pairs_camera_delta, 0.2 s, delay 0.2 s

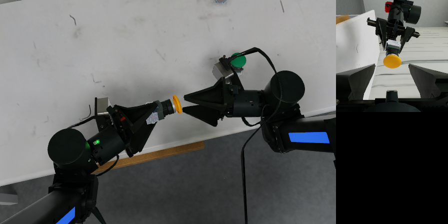R 44 -15 664, -100 1 0, 0 -32 -95, 71. L -30 3 656, 79 -55 28, 7 53 84, 42. Camera 817, 0 -30 -95

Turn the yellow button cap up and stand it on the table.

R: position x=-16 y=-2 z=+2 rotation rx=+0.0 ry=-1.0 rz=-3.1 grip=-2 | L: position x=+0 y=+0 z=+0 rotation rx=+0.1 ry=+0.0 rz=+0.0 grip=-42
